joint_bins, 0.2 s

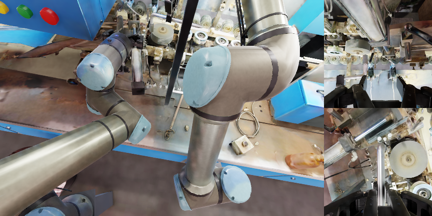R joints 87 -58 39 -64 -86 -238, 670 -192 389, -11 8 -99, 82 -56 -14, 15. L joints 38 -85 120 -194 -60 -11, 586 -14 388, 89 -32 -31, 34 94 0, 59. Camera 70 1 768, 42 -18 -89, -19 -98 10

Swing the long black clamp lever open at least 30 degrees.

132 128 130 123 128 128 0 128 128 128 128 128 128 174
